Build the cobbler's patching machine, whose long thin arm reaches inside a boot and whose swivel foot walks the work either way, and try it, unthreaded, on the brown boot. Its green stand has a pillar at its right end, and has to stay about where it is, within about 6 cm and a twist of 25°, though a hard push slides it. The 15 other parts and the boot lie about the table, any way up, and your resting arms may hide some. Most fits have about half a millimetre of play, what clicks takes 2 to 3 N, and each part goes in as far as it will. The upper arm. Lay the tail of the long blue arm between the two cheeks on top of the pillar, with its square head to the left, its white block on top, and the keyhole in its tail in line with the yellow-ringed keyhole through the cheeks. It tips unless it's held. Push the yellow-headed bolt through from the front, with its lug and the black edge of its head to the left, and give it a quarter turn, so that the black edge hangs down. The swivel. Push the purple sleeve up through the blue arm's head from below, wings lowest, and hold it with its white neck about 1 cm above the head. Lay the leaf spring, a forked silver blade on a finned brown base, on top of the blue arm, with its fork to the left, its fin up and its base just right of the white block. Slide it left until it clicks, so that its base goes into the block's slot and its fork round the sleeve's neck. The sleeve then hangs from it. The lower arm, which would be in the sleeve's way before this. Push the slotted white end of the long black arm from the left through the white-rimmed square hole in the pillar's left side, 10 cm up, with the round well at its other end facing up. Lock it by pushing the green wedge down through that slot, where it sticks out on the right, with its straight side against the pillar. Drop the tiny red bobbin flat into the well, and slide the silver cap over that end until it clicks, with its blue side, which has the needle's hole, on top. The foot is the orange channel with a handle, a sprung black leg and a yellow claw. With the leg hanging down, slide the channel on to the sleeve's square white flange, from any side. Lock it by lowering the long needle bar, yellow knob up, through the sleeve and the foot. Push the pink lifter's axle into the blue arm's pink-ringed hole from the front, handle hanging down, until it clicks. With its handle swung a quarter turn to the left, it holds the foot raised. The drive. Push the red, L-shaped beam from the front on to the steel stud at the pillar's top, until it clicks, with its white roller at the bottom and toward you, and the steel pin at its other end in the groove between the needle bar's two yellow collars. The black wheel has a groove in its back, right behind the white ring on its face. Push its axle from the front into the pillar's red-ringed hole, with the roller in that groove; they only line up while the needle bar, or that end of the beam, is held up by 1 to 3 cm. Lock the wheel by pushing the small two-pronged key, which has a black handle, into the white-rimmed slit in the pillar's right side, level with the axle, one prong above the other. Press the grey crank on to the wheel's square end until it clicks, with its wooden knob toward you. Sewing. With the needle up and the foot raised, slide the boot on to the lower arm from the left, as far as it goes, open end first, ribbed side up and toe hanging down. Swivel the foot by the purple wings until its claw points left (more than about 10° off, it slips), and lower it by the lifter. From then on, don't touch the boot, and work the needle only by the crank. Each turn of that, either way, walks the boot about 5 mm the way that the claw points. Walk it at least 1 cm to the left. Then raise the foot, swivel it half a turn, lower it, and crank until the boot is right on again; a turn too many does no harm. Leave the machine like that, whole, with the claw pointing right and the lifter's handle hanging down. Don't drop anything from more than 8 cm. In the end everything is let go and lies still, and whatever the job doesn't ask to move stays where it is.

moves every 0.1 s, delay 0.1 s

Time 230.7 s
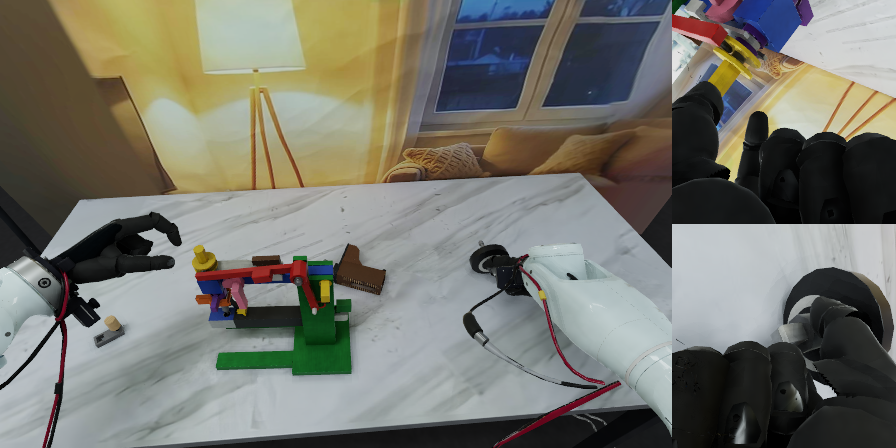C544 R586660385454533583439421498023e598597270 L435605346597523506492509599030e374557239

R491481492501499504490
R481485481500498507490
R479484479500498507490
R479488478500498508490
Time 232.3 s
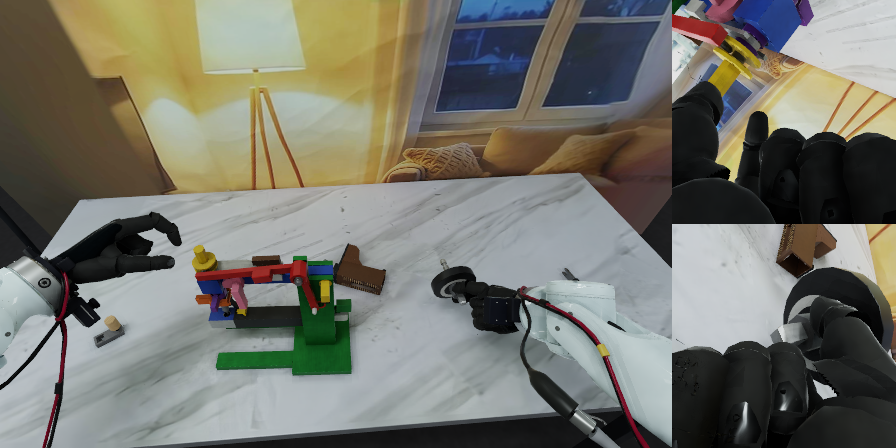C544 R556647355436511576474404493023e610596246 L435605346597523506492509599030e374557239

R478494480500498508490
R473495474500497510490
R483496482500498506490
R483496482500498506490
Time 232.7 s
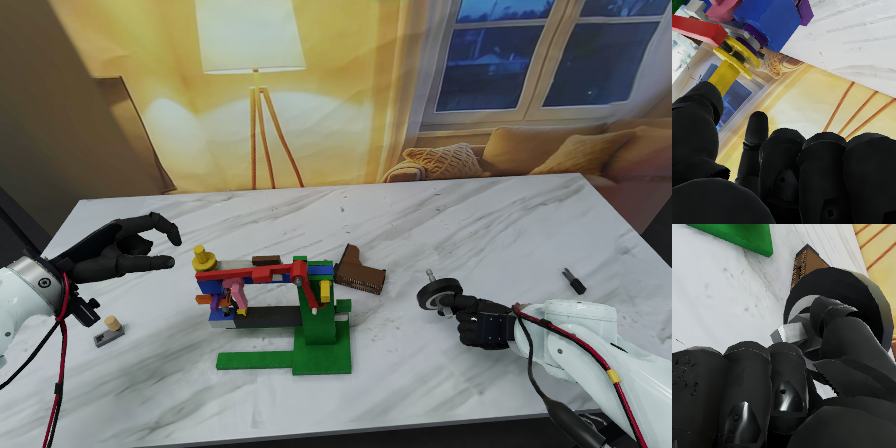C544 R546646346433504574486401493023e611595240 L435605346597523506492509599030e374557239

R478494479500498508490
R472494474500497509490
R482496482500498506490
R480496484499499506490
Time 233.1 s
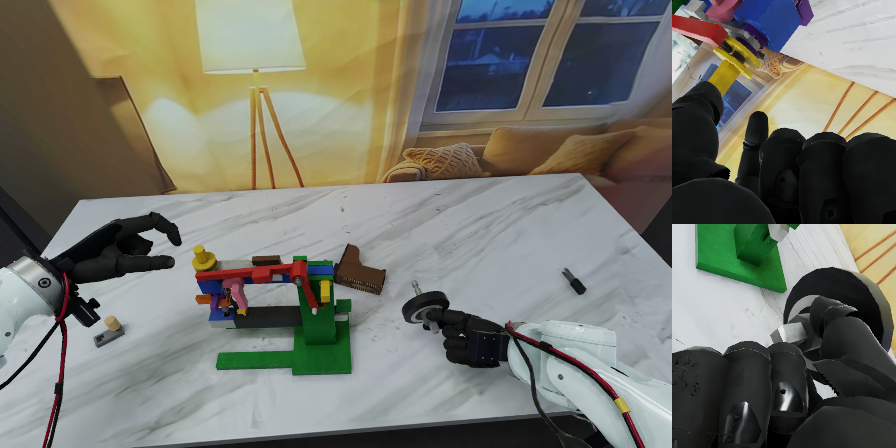C544 R538644337430498571496400492023e611596236 L435605346597523506492509599030e374557239

R475494482499500507490
R468493478499500509490
R478496483499500507490
R477497486499501506490
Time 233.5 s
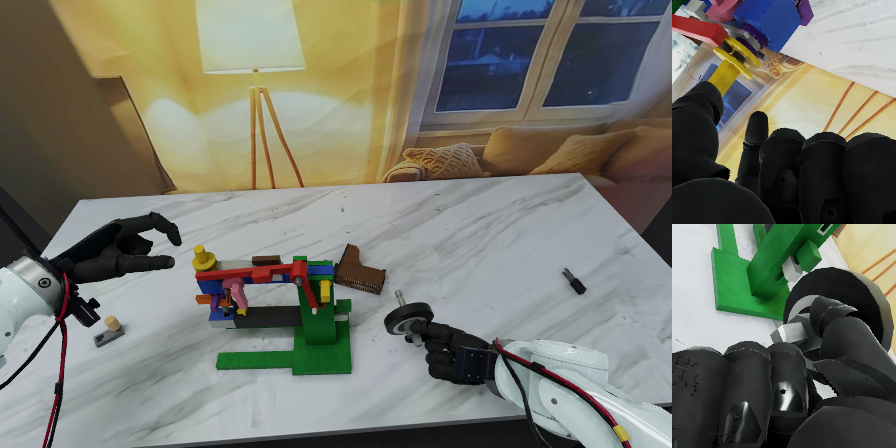C544 R529642330431492572505400494023e609597232 L435605346597523506492509599030e374557239

R471495486498502506490
R464493482498502507490
R475494487499502505490
R474496489498503505490
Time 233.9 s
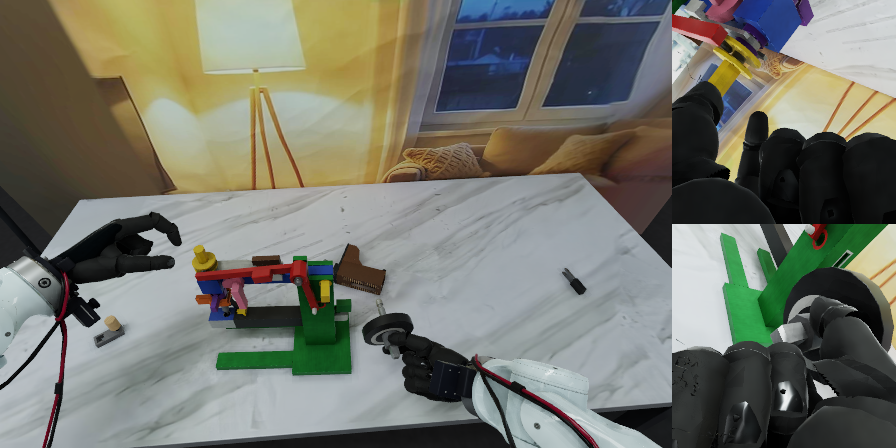C544 R519640325434489574512401496023e604602229 L435605346597523506492509599030e374557239

R469495490497505505490
R461493488496505506490
R473494491498503504490
R475494493498504504490
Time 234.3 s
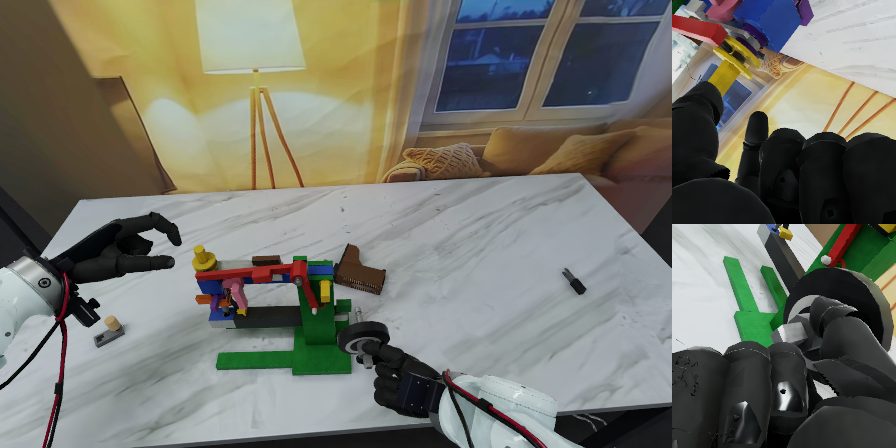C544 R507639321439489578517401499023e597607226 L435605346597523506492509599030e374557239

R475495494497505503490
R472494492497504504490
R478494495499503504490
R483495496499502503490
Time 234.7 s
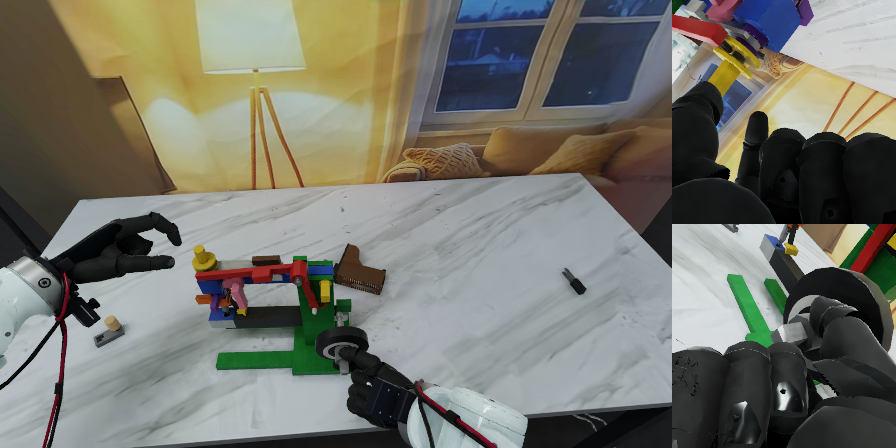C544 R499637318445490583521402501023e590611225 L435605346597523506492509599030e374557239

R487497497499502502490
R489496498499502502490
R490497498
R491497499499501501490
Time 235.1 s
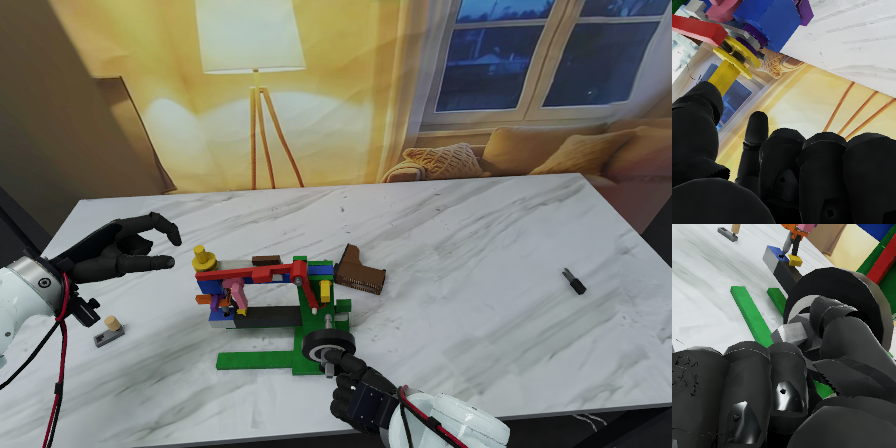C544 R495637317447490584522403503023e586613224 L435605346597523506492509599030e374557239

R492498499499502501490
R492498499
R493498498500501501490
R496498499
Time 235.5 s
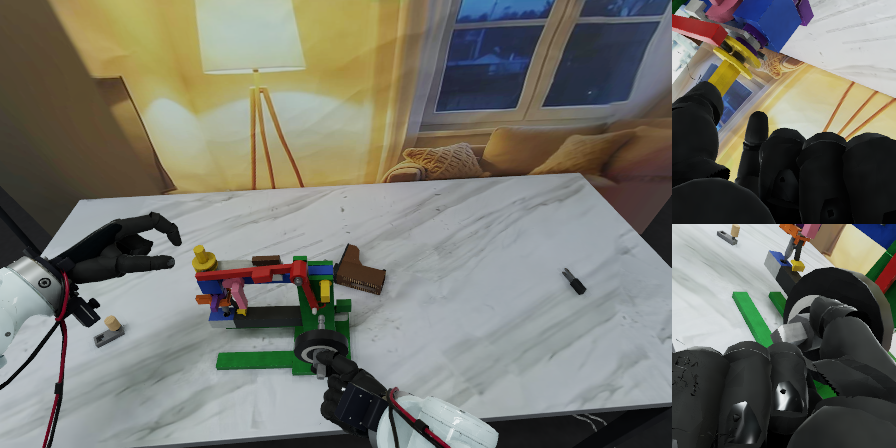C544 R491636316448490585523403503023e583614224 L435605346597523506492509599030e374557239

hold
hold
hold
L508502500
L516505501499501500500
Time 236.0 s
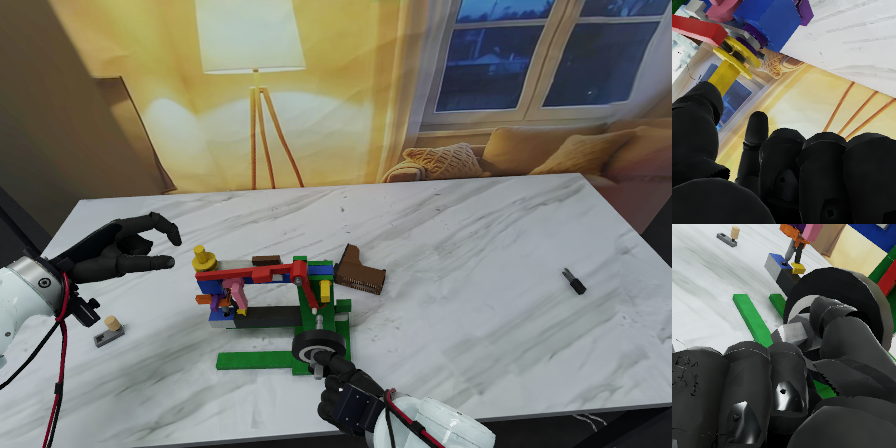C544 R491636316449490585523403503023e583615224 L436605346597523506491509599030e374558239

L519505500
L517504500
L515502500
L514503500
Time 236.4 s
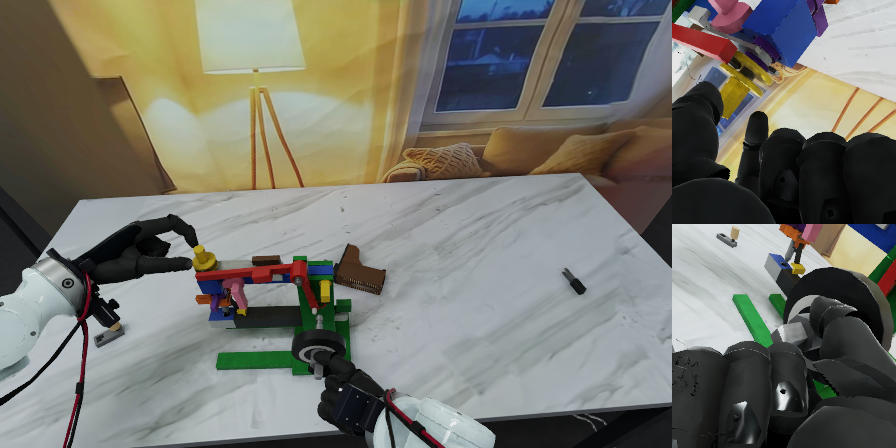C544 R491636316449490585524403503023e583615224 L443607346597523505492510599030e374560241

L510499500500501500488
L507496500500501500488
L503495501500500500488
L502496501501500500494
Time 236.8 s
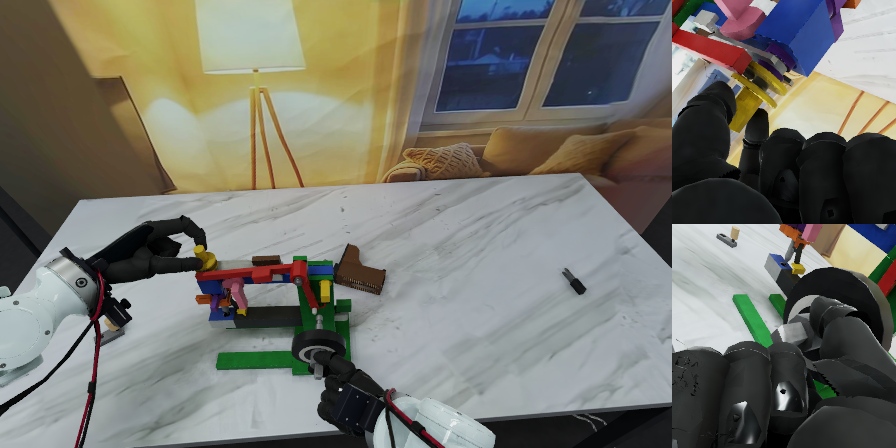C544 R491636316449490585524403503023e583615224 L446607347597523505493510599016e375561242

L501498501501500500485
L500498501501500500487
L500498500500500500487
L500498500500500500487
